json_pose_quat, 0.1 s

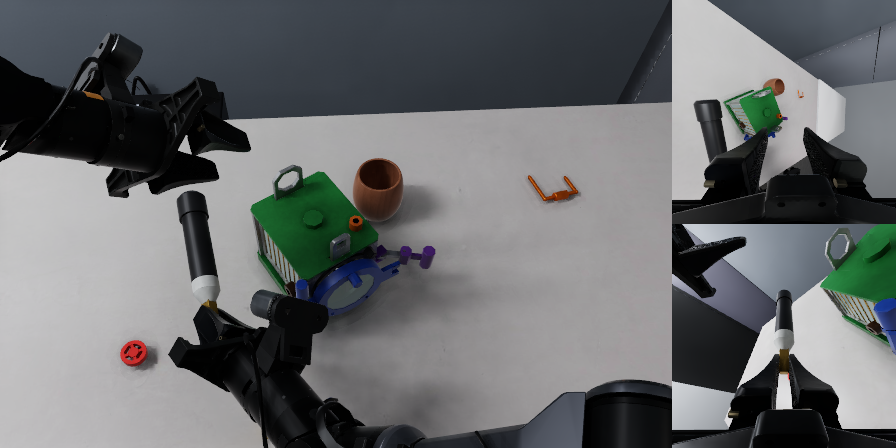R 286 131 147, 79 56 -26, 18 -62 -76, 12. L 401 107 284, 34 -68 -65, 2 -69 73, 47. Camera -8 16 719, 59 -4 -81, -6 -100 0
{"right": {"position": [0.286, 0.131, 0.147], "rotation": [0.420, -0.785, 0.118, -0.440], "gripper": 0.012}, "left": {"position": [0.401, 0.107, 0.284], "rotation": [0.389, 0.905, 0.078, 0.157], "gripper": 0.047}}

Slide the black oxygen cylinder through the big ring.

{"right": {"position": [0.286, 0.091, 0.162], "rotation": [0.433, -0.777, 0.153, -0.431], "gripper": 0.000}, "left": {"position": [0.397, 0.093, 0.280], "rotation": [0.428, 0.887, 0.093, 0.148], "gripper": 0.048}}
